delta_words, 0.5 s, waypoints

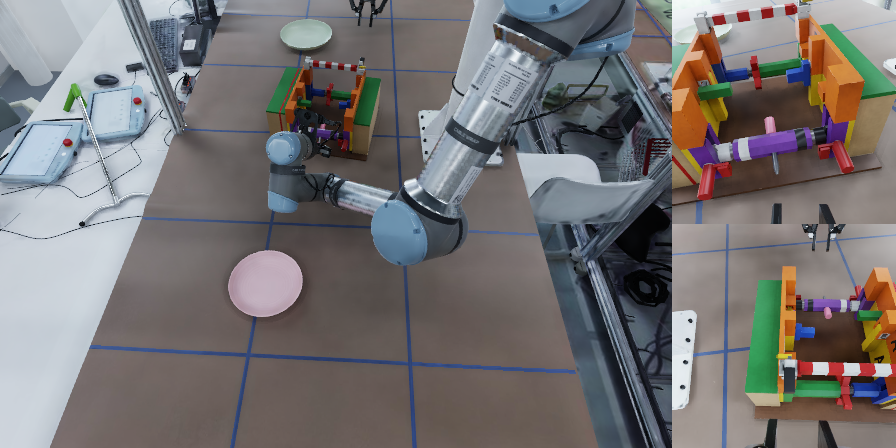R 94 734 1337, -10 85 -51, -98 1 21, 35. L -65 893 925, 20 67 71, 94 8 -34, 31. Camera 1026, 0 82 58, 100 0 0

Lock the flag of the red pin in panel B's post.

R down 1 tipaway 0 close 1 L left 18 up 1 near 7 tipaway 4 cw 1 tipleft 6 open 1
